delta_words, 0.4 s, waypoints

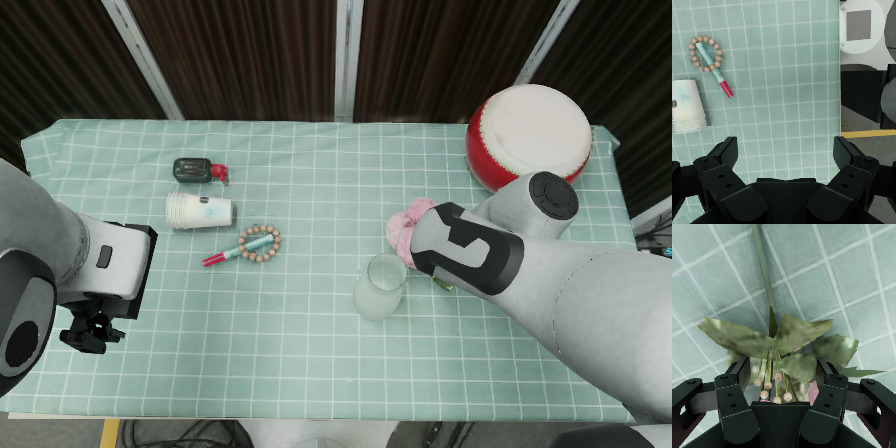R 230 854 261, -15 99 7, -44 0 -90, 58. L -261 602 122, 1 100 -3, -9 -3 -100, 85. Camera 896, 1 94 35, 100 -1 0

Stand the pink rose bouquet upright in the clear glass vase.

R away 1 tipaway 0 close 40
